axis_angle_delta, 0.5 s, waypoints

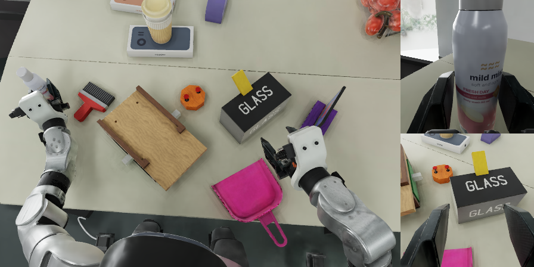R 288 -134 181, 75 51 -42, 56 -83 2, 49. L 368 417 79, 82 57 2, 57 -82 7, 36. Camera 70 -22 728, 34 6 -94, 16 -99 0

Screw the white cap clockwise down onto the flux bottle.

right position: 0.0 -0.3 0.0; rotation: 0.14 0.25 -0.96 0.4; gripper: 5.0
left position: -0.3 0.8 -1.3; rotation: 0.42 -0.27 0.87 1.4; gripper: 0.0
